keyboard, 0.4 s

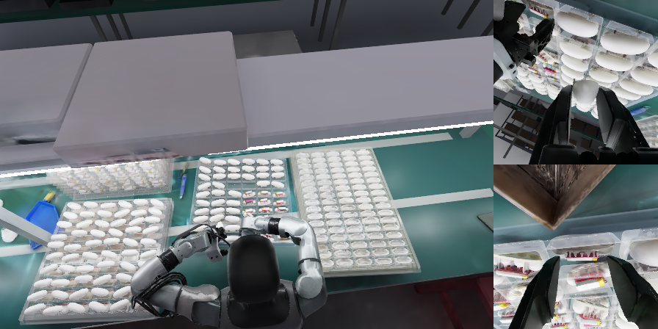R -14 1048 369, 1 99 11, -99 -1 15, 47. L -128 949 354, 23 83 52, -94 33 -10, 22. Camera 1079, -2 82 57, 100 3 0

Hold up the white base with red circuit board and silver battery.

L> x7
